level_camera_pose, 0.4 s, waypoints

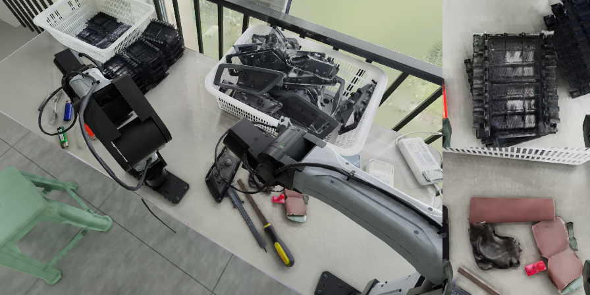R 136 544 238, 28 86 42, 89 -7 -46, 98. L -374 607 483, -28 85 46, 80 -6 60, 98. Camera 695, -1 88 47, 100 1 0
R534636310528586542589493454098 L406652371472585546580494560098

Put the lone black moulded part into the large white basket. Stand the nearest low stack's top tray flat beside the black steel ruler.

R519639316528584547588498452098 L406659371471584545577493563098
